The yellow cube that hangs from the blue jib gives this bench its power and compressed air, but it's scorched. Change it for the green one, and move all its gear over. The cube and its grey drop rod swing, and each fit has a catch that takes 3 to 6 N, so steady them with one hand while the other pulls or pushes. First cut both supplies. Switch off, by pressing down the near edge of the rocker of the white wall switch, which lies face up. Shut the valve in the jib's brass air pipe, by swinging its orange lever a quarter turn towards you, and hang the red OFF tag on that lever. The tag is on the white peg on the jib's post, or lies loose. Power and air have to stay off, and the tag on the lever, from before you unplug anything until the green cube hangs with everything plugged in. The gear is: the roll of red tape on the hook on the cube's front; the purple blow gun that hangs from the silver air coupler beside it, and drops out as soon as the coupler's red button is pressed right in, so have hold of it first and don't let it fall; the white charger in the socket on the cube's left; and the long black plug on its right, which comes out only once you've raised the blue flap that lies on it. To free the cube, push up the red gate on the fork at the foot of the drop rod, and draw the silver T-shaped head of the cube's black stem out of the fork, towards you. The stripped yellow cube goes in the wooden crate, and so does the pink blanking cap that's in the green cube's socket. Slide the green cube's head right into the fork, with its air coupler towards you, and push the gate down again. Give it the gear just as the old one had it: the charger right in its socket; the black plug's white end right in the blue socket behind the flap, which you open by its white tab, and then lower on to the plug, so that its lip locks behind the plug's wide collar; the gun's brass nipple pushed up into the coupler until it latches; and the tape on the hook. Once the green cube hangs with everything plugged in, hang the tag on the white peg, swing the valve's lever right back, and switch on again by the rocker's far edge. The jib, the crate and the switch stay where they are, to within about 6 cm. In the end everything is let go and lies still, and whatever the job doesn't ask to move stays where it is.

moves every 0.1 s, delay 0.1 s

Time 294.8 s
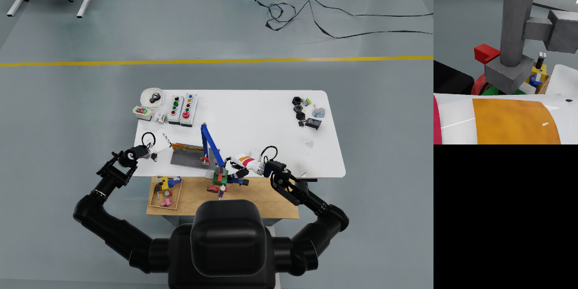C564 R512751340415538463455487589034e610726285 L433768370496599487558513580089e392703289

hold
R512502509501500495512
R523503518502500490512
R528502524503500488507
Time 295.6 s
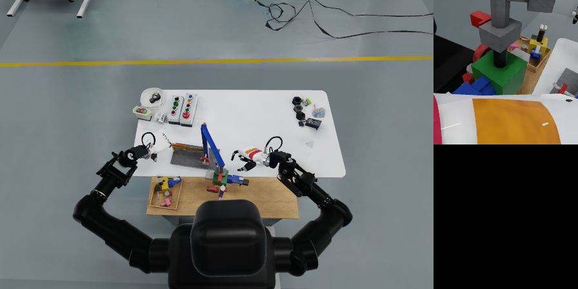C564 R526752351425556465453492588052e611719289 L433768370496599487558513580089e392703288

R518501515502500492500
R517509512503500492511
R522519511503499490511
R525522513503500489506
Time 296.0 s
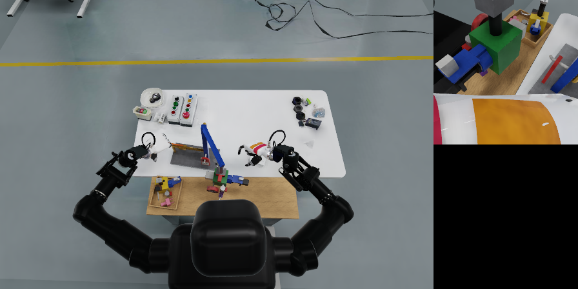C564 R533755357433566467451494587059e611716290 L433768370496599487558513580089e392703288

R515513508502500493500
R513515506502500494510
R519522508504499491510
R523527508503499490506
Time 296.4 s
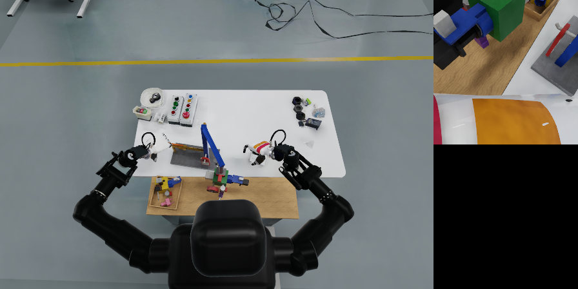C564 R542764362443577471450496587067e611715291 L433768370496599487558513580089e392703288

R515518505502500494500
R515518505502500493510
R520524507503500490510
R522527508503500490505
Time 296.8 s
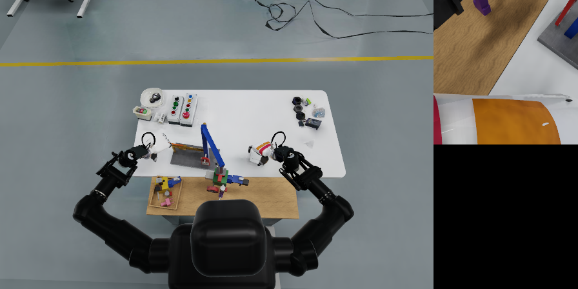C564 R549771364452584474450498586073e611716290 L433768370496599487558513580089e392703288

R513519505502499494500
R514519505502499494510
R519524507504499491510
R522528507503500490505
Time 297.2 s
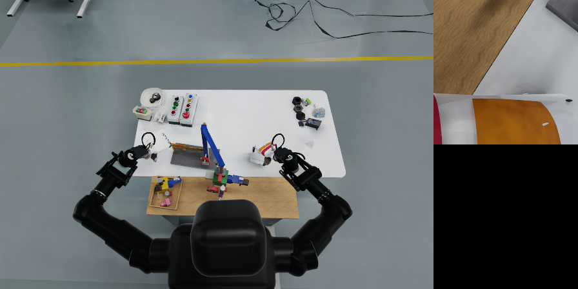C564 R558781369465591479448499586083e610717291 L433768370496599487558513580089e392703288

R513520504501500494500
R512517504502500494509
R514519505503499493509
R514519504502500493505
